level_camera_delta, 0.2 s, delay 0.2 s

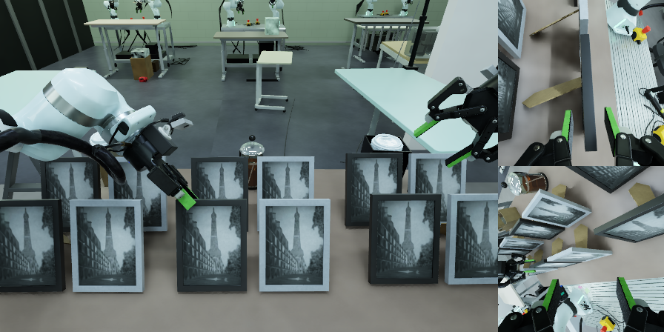R 325 246 442, -52 83 22, 71 56 -43, 71. L -125 392 470, 67 64 -37, 3 -52 -85, 43. Camera 565, 0 54 84, 100 0 0

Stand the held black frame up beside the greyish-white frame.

R500499499500500500501 L439436510500492509499
